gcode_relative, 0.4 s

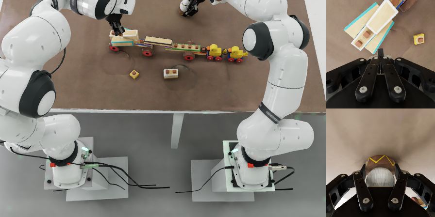R 708 -121 12, 2 50 -87, -100 4 0, 62. L 459 183 157, -1 2 -100, -83 -55 -1, 0. Camera -275 -21 1153, 36 0 -93, 1 -100 0

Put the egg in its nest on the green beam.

T1 G91 G1 X-0.3 Y-0.2 Z-0.8 A0.0 B0.0 C0.0 S22.1
T2 G91 G1 X0.0 Y0.0 Z0.0 A0.0 B0.0 C0.0 S0.0
